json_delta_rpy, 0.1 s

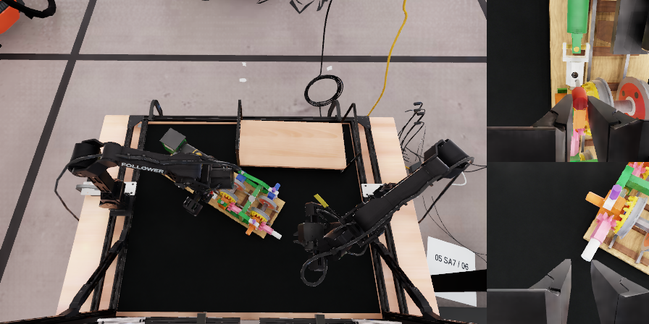R -144 -140 167, 4 64 -76, 100 -1 5, 14. L 12 126 121, 12 -10 -99, 84 -52 16, 10. Camera -297 6 1043, 41 1 -91, 1 -100 -1

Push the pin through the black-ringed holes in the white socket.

{"right": {"grip": 0.17}, "left": {"position": {"x": 0.2, "y": 0.1, "z": -2.2}, "grip": 0.00}}
